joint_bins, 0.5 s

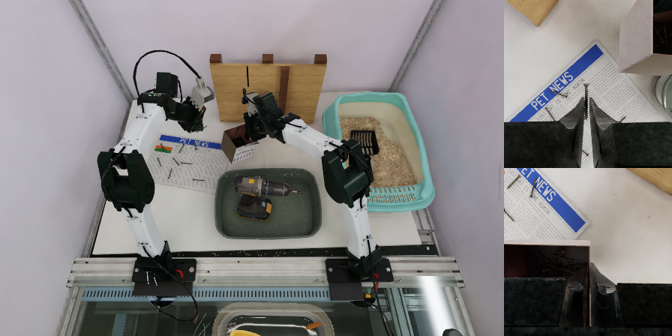R joints 34 124 101 -18 -11 11, 457 44 123, 52 56 -64, 55 -80 -25, 3. L joints -5 111 100 -48 29 39, 456 204 176, 41 -53 -74, -79 -61 0, 5. Camera -177 -3 949, 51 3 -86, 0 -100 -3

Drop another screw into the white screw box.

128 128 128 128 128 128 0 97 137 146 125 132 125 0
